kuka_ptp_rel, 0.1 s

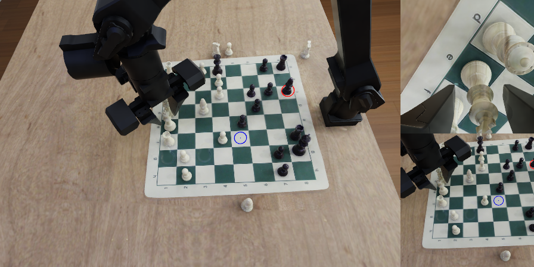R joints 1 117 85 -61 0 56, 369 7 44, -4 0 -100, -82 -57 3, 32. Camera 271 289 475, 6 -48 -88, -100 2 -7

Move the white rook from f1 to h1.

PTP_REL {A1 0.00, A2 -0.19, A3 0.28, A4 -0.49, A5 0.00, A6 0.00}
GRIP(28.8)
